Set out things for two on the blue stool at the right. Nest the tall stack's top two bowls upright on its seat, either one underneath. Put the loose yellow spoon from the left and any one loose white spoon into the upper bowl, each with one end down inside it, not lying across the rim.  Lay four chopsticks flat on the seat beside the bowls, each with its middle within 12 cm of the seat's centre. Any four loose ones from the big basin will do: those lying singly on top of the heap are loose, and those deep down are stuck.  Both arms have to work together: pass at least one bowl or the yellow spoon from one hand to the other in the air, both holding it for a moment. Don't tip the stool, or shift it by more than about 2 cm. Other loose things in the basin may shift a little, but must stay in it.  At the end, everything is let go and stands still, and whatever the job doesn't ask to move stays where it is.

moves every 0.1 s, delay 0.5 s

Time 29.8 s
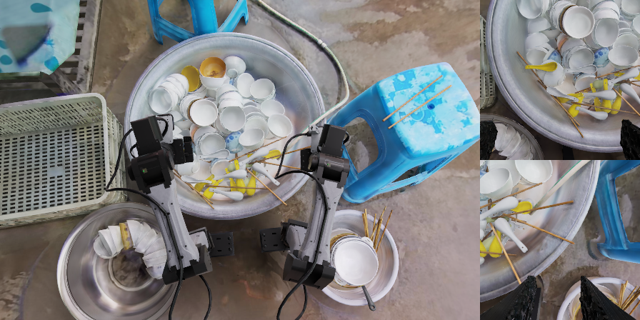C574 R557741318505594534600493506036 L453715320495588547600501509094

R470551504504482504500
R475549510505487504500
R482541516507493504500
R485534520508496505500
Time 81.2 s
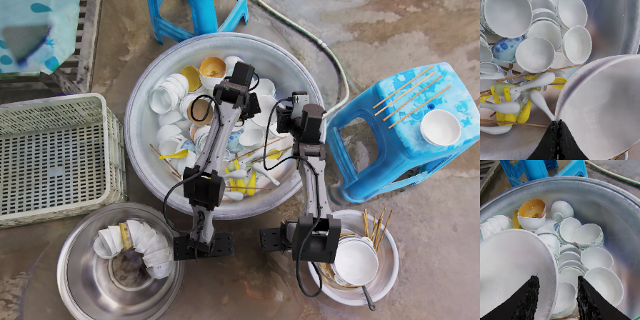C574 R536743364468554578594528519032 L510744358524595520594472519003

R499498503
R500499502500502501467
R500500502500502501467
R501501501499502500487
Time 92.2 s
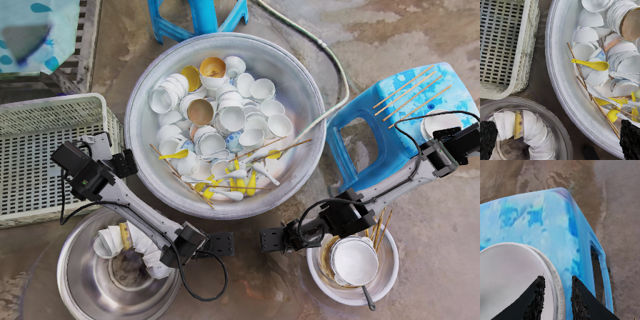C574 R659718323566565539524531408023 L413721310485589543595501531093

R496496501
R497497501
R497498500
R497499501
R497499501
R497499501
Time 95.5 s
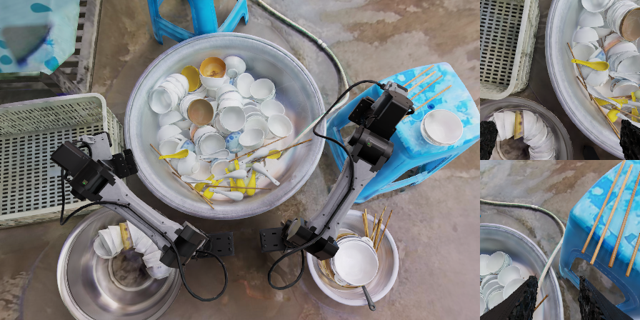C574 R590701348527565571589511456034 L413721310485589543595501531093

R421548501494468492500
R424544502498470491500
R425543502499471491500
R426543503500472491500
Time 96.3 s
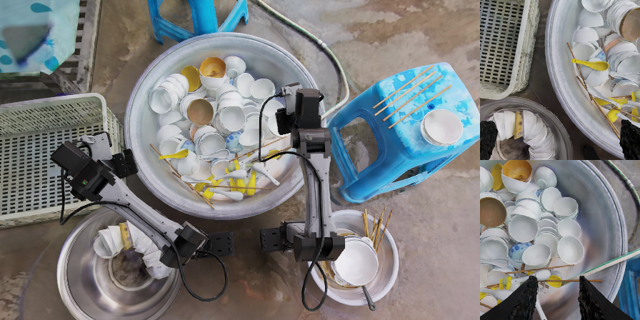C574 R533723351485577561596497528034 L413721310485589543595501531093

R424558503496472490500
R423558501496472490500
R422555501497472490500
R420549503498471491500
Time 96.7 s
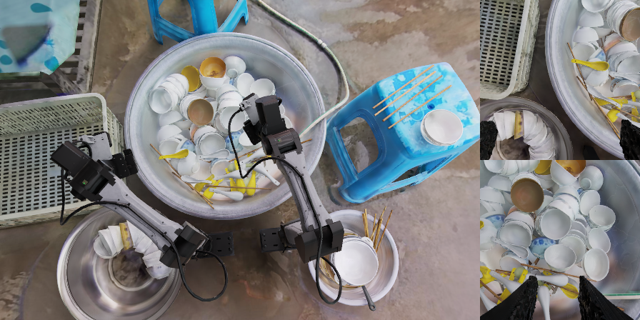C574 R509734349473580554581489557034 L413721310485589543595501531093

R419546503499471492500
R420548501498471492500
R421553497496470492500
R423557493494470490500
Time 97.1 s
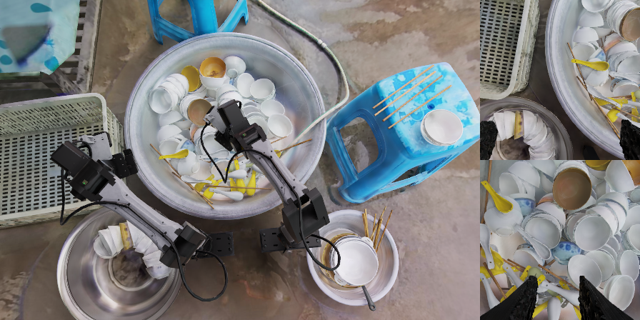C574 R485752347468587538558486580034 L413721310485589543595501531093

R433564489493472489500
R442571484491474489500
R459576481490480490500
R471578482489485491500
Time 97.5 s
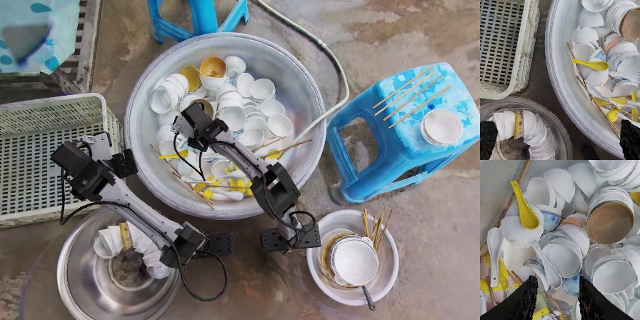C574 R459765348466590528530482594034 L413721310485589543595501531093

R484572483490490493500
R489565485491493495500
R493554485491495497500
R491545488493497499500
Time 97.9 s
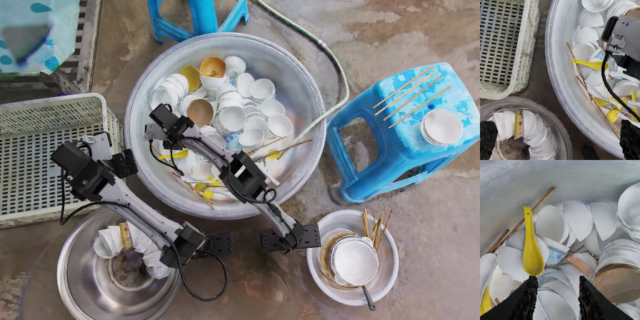C574 R433781350467592520500479598034 L413721310485589543595501531093

R491535489493497500500
R492528489494497501500
R493525488494498501500
R495525487493498500500
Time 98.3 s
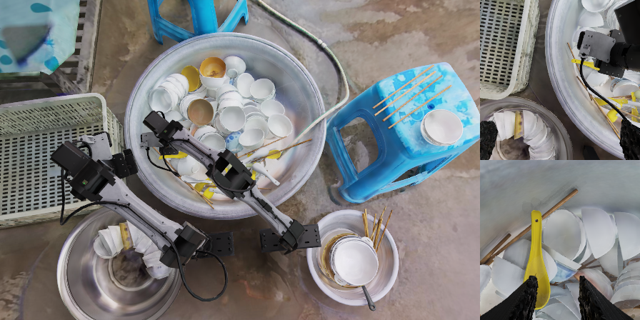C574 R430795349472595515493482598034 L413721310485589543595501531093

R496525486493498500500
R497525486493498500500
R497526486493498499500
R497526485493498499500
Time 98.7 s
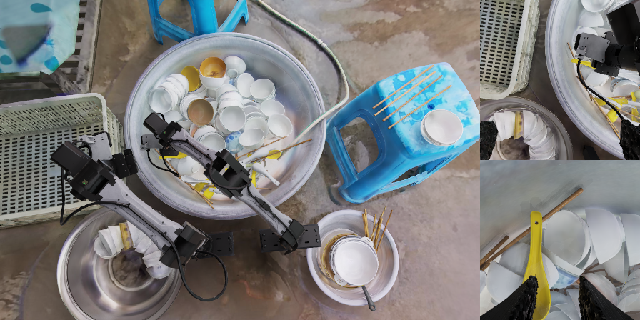C574 R429799349472595515492482598034 L413721310485589543595501531093

R497526485493498499500
R497526485493498499500
R497526486493498499500
R498526486493498499500
R498523488493498499500
R498519490494499500500
R498517490495499500500
R499517490495499500500
R500518490495499499500
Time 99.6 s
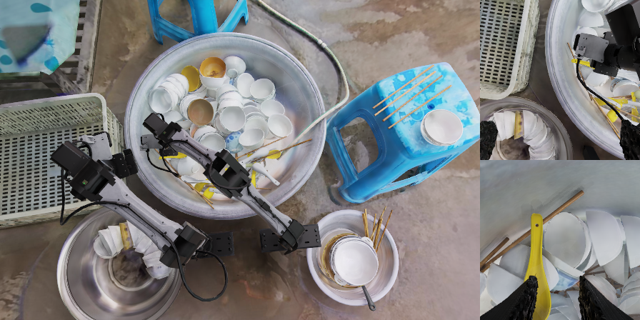C574 R428800349471595514492483598035 L413721310485589543595501531093

R500518490495499499500
R500518490495499499500
R500518490495499499500
R500518490495499499500
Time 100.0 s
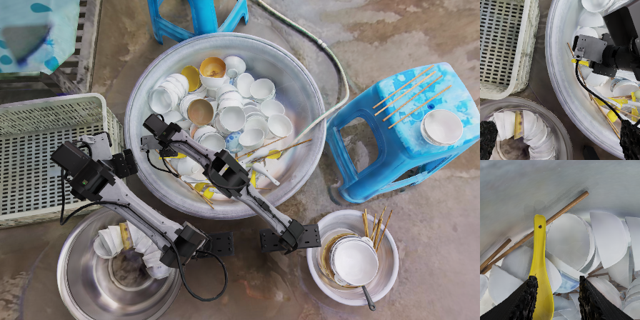C574 R428800348471595513491484598035 L413721310485589543595501531093

R500517491495499499500
R501514493496499499500
R500507496
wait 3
R498508499
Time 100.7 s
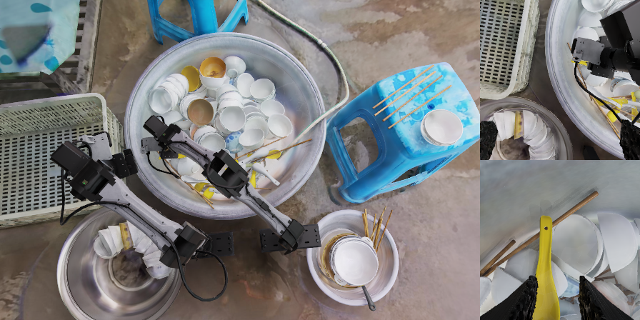C574 R428804347472595510490487599035 L413721310485589543595501531093

R496516499
R494528499
R491535499500499501500
R491532500
R490526502
R489516504502500503500
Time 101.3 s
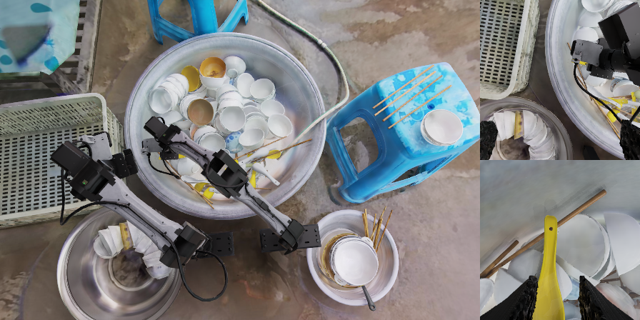C574 R428806346472596508490488599035 L413721310485589543595501531093

R489510505502500503500
R491503505502500503500
R494500504
R496498503
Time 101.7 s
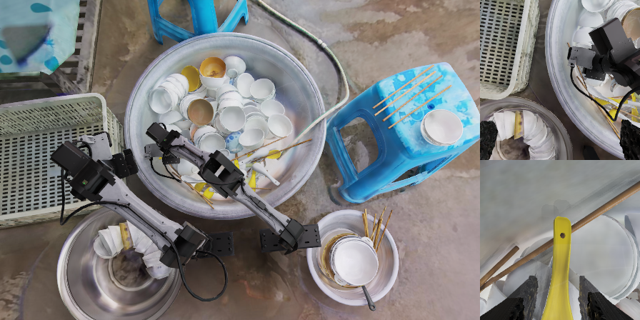C574 R427818344474596506488490599035 L413721310485589543595501531094

R496498502
R497498502
R497498502
R497499502
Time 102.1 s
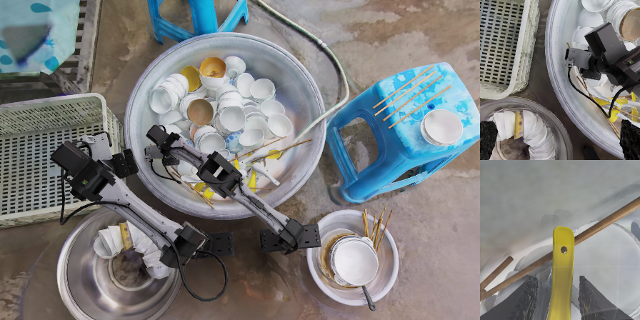C574 R425822345473596507488489599035 L413721310485589543595501531094

R497499502
R497499502
R497498502
R498499502
R498499502
R498499501
R498499501
R498499501
R498499501
R498499501
R498499501
R498499501
R498499501
R498499501501500500465
R498499501501500500465
R498499501500500500486
R499499501500501500488
R500500501500501500488
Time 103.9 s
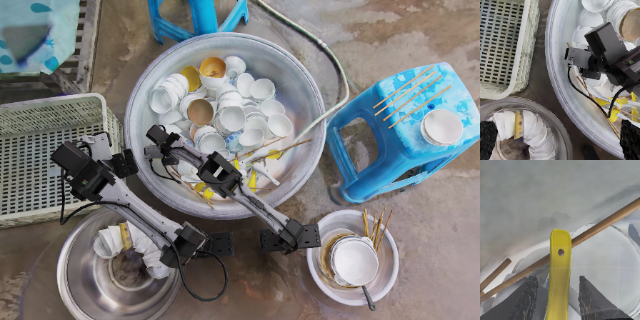C574 R425822345472596508488489599035 L413721310485589543595501531094

R502500500500501500488
hold
hold
R502501500
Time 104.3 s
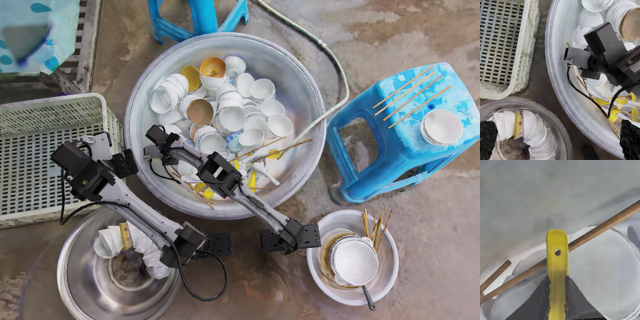C574 R424822345471595508488488599013 L413721310485589543595501531094

R502501500
R502500500
R502500500
R502500500
R502500500
R502500500
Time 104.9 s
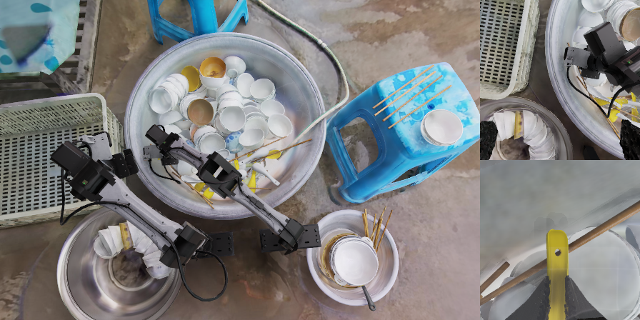C574 R424822345471595508488488599013 L413721310485589543595501531094

R502500500
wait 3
R502489500
R503478500
R506459500
R508440499
R519420502503505502490
R528407506505509505490
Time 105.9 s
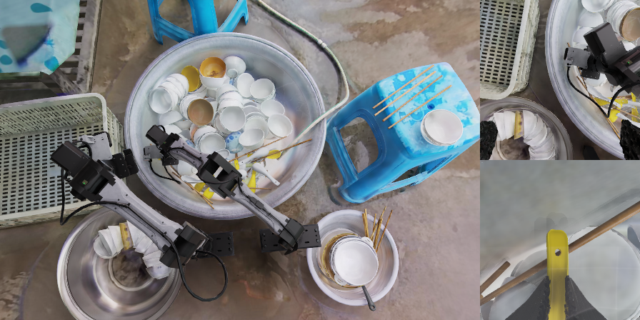C574 R424822345471595508488488599013 L413721310485589543595501531094

R546408510509516508490
R554414521514521512490
R565424528516526513490
R566427533518528514490
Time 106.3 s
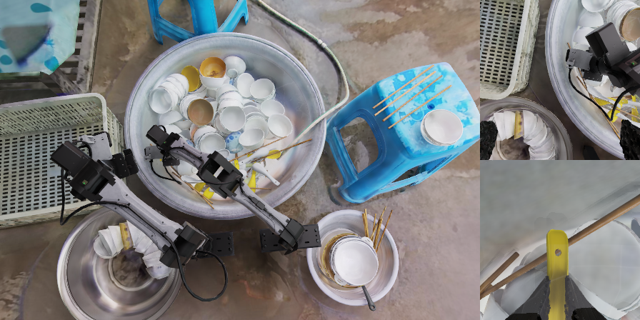C574 R427818343473596506488490599013 L413721310485589543595501531094

R563427534520529514490
R563425532520529514490
R564424531520529514490
R568425529520529513490
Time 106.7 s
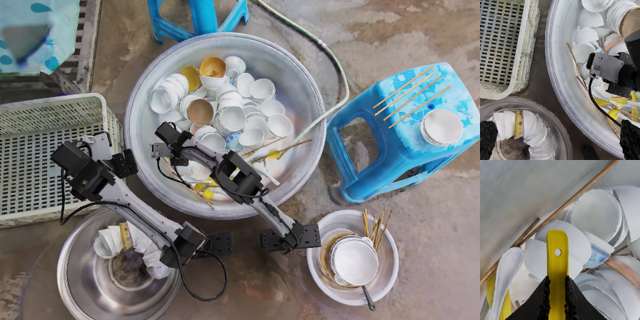C574 R442795338471595511500488599013 L413721310485589543595501531094

R572428527519530512490
R574430524518530511490
R575431522518529510490
R577432520517529510490
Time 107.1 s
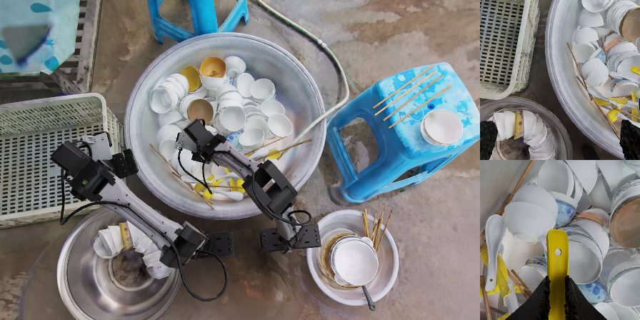C574 R465778342467589530528479594013 L413721310485589543595501531094

R579434517516529509490
R581437513514529509490
R582441509512529508490
R582442506511528508490
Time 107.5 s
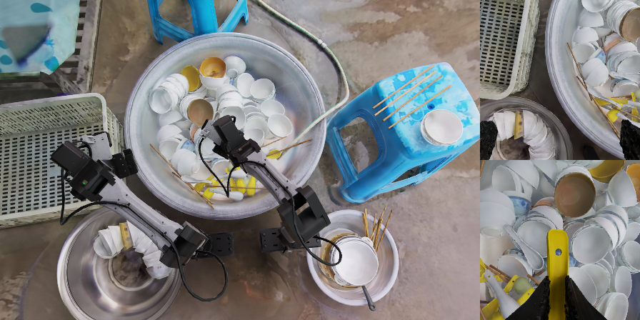C574 R487759346468579552555471578013 L413721310485589543595501531094

R581440505512528508490
R579433505513527509490
R577425506516526509490
R576423505517525509490
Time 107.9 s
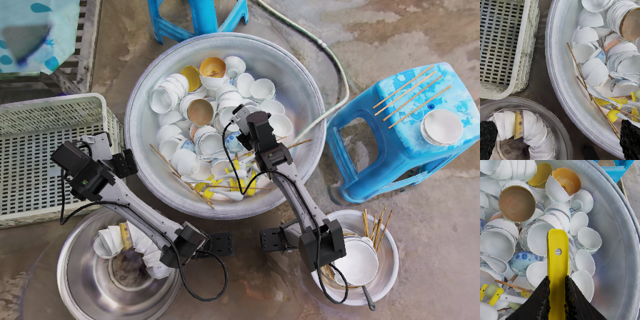C574 R510740352476567571578469555013 L413721310485589543595501531094

R575427502517524508490
R576431500517524508490
R577436500517524506490
R579441502517524505490
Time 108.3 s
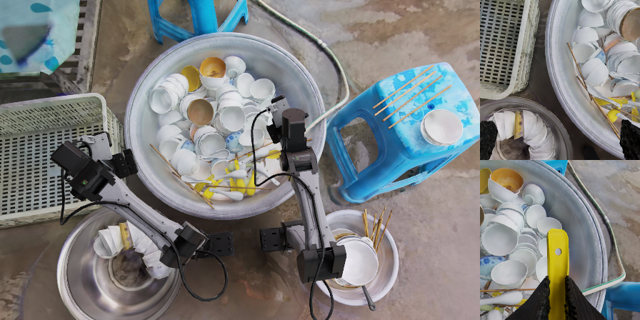C574 R537728354495560580593472526013 L413721310485589543595501531094

R581447503517523504490
R583446504518524502490
R585443503521524499490
R586440503523525496490
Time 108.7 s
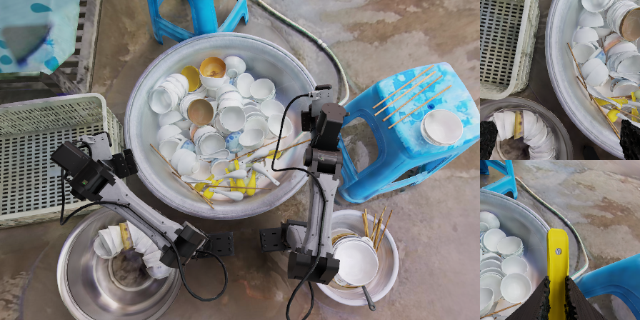C574 R563710355515549586598479495013 L413721310485589543595501531094

R589441501523526494490
R592442499523527493490
R595442497523529491490
R598442493522530490490
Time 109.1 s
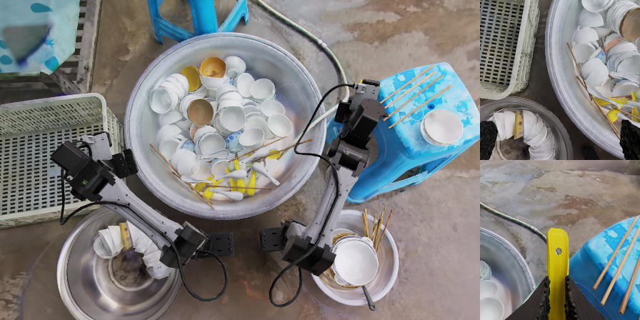C574 R590702355536543583593487467013 L413721310485589543595501531094

R596443490521531490490
R594445487520531490490
R580462479515528492490
R568479473510525495490
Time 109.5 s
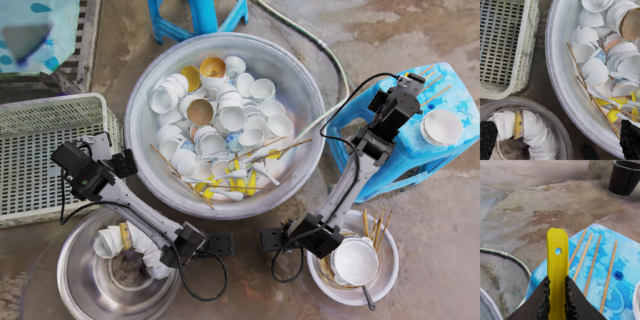C574 R616696357554533577583493445013 L413721310485589543595501531094

R551497468504520499490
R541504468500517501490
R533507469498514501490
R529510471496512502490
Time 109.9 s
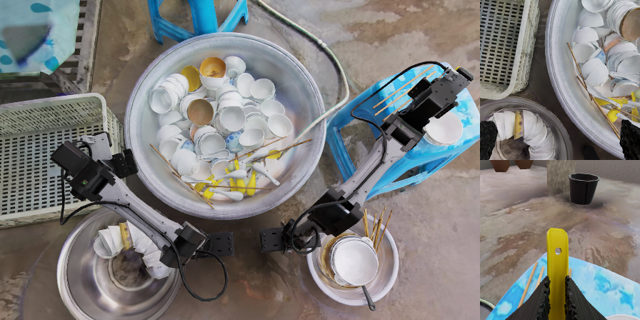C574 R645690357573523564566499425013 L413721310485589543595501531094

R525508475496510502490
R522508478497510502490
R517500483498508500490
R513491486500507497490
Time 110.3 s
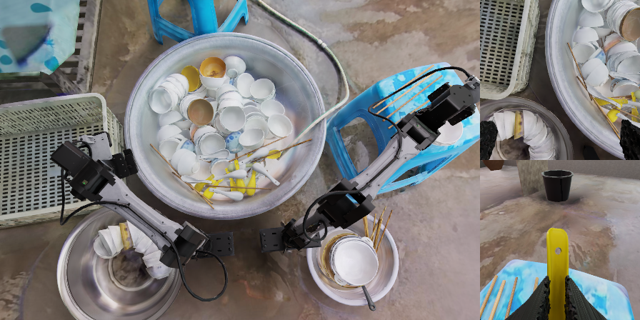C574 R659696351581525552554502416013 L413721310485589543595501531094

R511485487501506496490
R511484488501506496490
R511484488501506495490
R511483488501506495490
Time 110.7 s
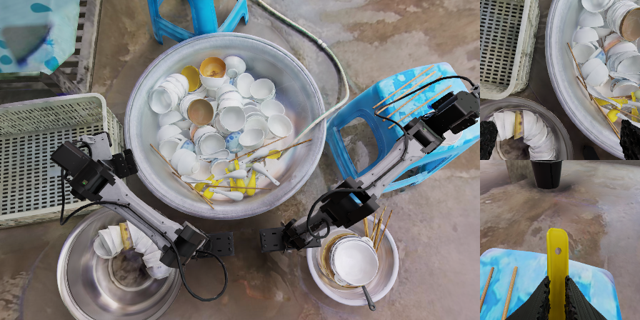C574 R664703347582533547549501413013 L413721310485589543595501531094

R511484488501506495490
R511484488501506495490
R511483488501506495490
R511483488501506495490
R511484488501506495490
R511483488501506495490
R511483488501506495490
R500500500500500500490
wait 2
R503498496
R506491493501503498490
R512483488501506495490
R514478486502507494490
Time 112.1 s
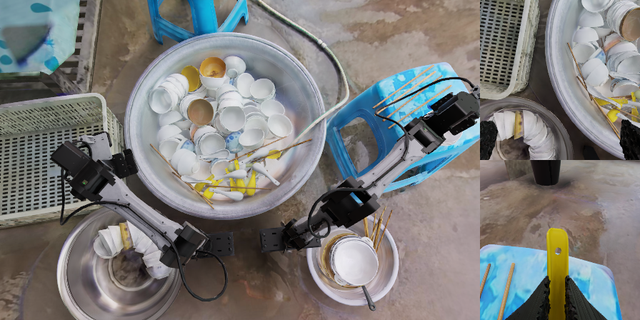C574 R664704347582534546549500413013 L413721310485589543595501531094

R513478488502507494490
R512479488502506494490
R512479489502506494490
R511480489502506495490
R511480489502506495490
R511480489502506495490
R511481489502506495490
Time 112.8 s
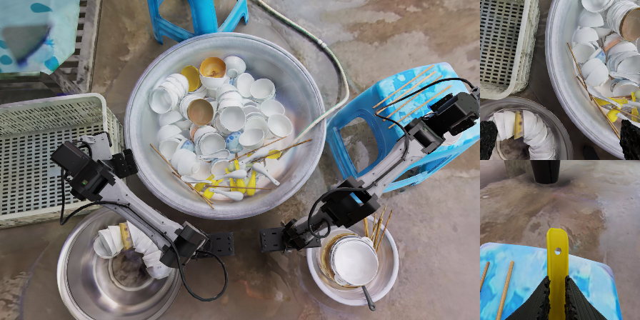C574 R664705346582535546549500413013 L413721310485589543595501531094

R511481489501506495490
R509484491501505495490
R508488493501504496490
R507490494501504497490
R507490494501504497490
R507490494501504497490
R507490494501504497490
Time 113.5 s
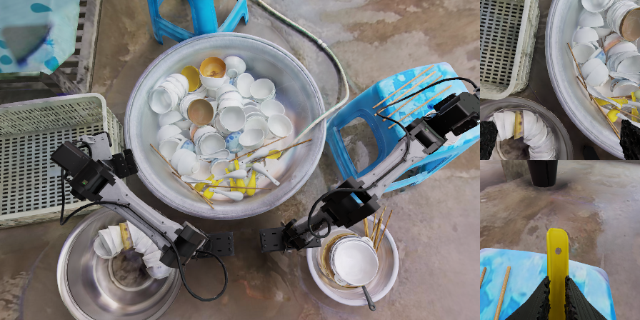C574 R665703345583533545547500412013 L413721310485589543595501531094

R507490494501503497490
R506491494501503497490
R504493496500502497490
R503494498
R502494499
R502494499
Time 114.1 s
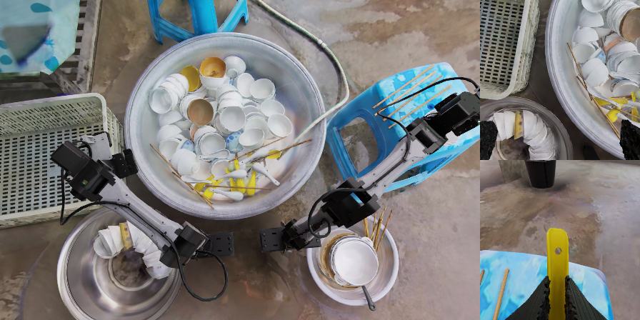C574 R666702345584533544546500411013 L413721310485589543595501531094

R502494499
R502494499
R502494499
R502494499
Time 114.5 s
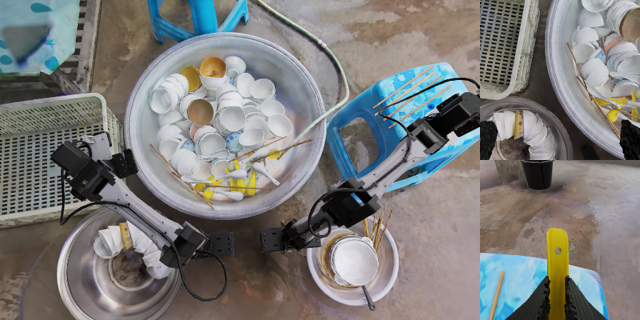C574 R666701344585532542545500411013 L413721310485589543595501531094

R502494500
R501495500
R501495500
R501497500
R501497500
R501497500
R501497500
R501498500
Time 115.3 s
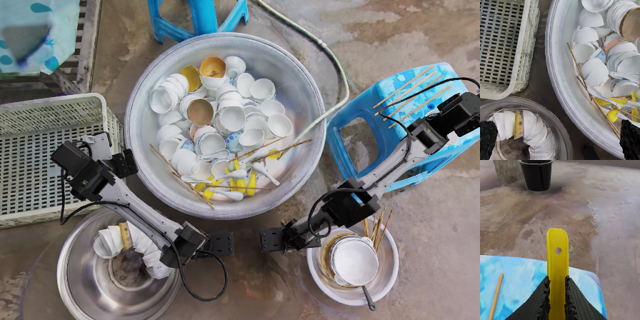C574 R667701343585531542544500410013 L413721310485589543595501531094

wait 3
R500506500
R500513500
R500522500
R499532499
R498528498
R497518498
R496507498
R496503497
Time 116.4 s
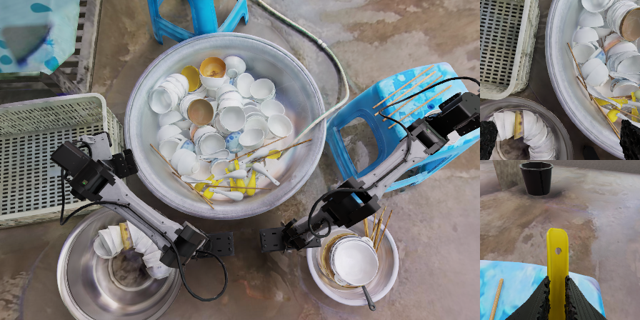C574 R667700344586529542544500410013 L413721310485589543595501531094

R495502497500500501520
R495502497500500501520
R495502497500500501516
R495502497
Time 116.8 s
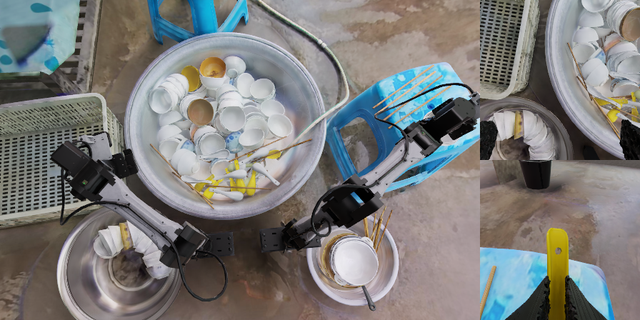C574 R668709344586530542544499410013 L413721310485589543595501531094

R490493495501500499500
R486484492502500497500
R476467488503499494500
R466447485505498491500
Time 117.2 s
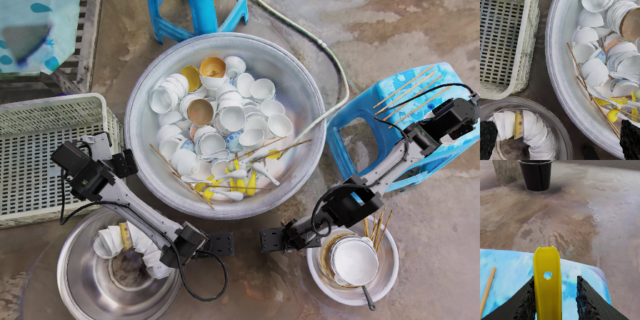C574 R668709344586530542544499410031 L413721310485589543595501531094

R446439485503493491500
R431443486499487493500
R412468493492479499500
R401493500485471506500
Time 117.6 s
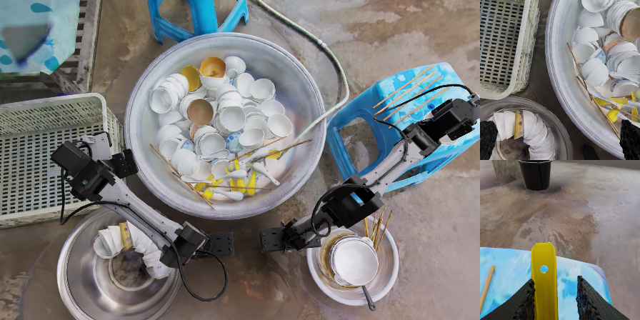C574 R668709344586530542544499410031 L413721310485589543595501531094

R395515505479466511500
R394526507476464514500
R392533505475463515500
R389535502474462515500
